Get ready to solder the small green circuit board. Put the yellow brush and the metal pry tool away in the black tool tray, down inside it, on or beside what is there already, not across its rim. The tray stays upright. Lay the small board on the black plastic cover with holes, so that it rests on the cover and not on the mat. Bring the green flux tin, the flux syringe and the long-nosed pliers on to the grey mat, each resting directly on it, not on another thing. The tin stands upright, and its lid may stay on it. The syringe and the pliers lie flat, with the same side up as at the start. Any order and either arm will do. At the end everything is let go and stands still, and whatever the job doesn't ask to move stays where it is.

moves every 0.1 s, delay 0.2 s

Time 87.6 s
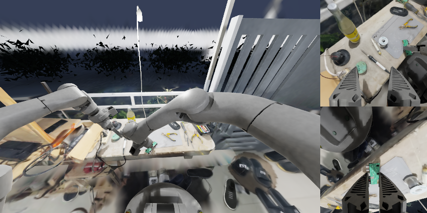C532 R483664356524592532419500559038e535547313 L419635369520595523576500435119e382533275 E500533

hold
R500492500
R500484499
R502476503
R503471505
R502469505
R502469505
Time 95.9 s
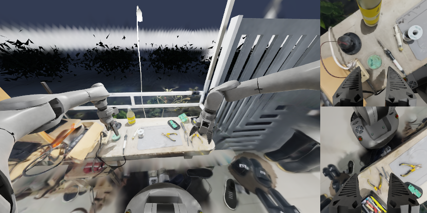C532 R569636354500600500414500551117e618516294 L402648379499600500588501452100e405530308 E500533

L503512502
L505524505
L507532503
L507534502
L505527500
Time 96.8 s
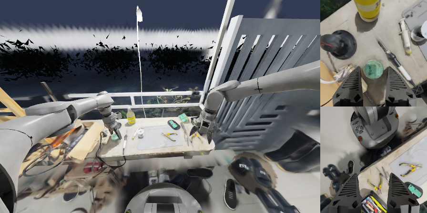C532 R570636354500600500414500551117e618516294 L404663381499600501588501452100e411538311 E500533

L499498503500500500494
L496499503501501501488
L492499502501501502488
L491500500500500502488
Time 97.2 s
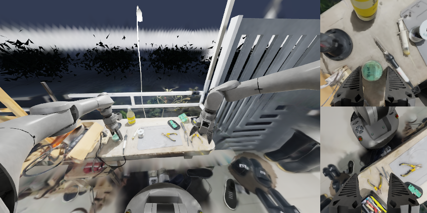C532 R570636354500600500414500551117e618516294 L407665381502600500588498452089e413538312 E500533

L491500501500500503488
L493499501500501503488
L495499500500501501488
L496500500500500501494
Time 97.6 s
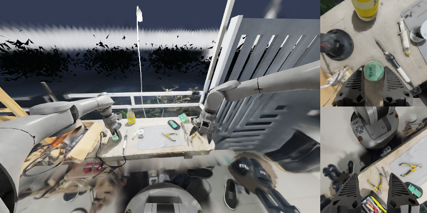C532 R570636354500600500414500551117e618516294 L406665381501600500588499452078e413538312 E500533

L496500500500500501494
L497500500500500501494
L498500500500500500504
hold
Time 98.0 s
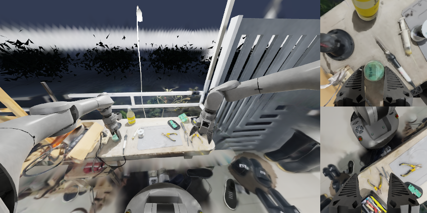C532 R570636354500600500414500551117e618516294 L405665381501600500588499452078e413538312 E500533

hold
hold
L500492500
L500484500
L501475501
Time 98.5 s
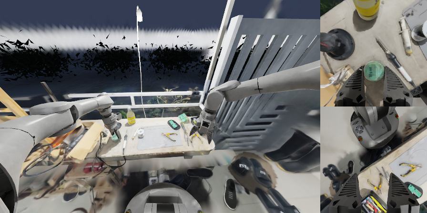C532 R570636354500600500414500551117e618516294 L405664381501600500587499452078e412538312 E500533

L500472501
L500471501
L499470501
L500481501
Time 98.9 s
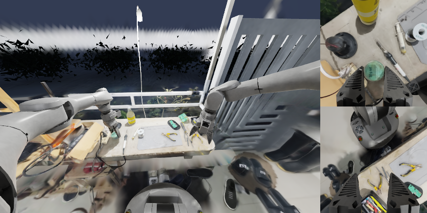C532 R570636354500600500414500551117e618516294 L405656381500600499587499451078e410534311 E500533

L500492501
L501498499
hold
hold
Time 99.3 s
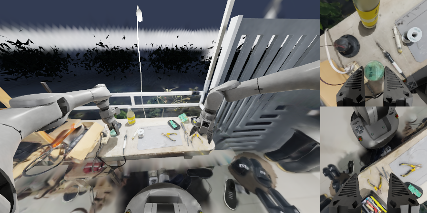C532 R570636354500600500414500551117e618516294 L404650381500600500587500451078e408530310 E500533

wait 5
L513500499
L526500498
L546503493499499499500
L564504489498498498500
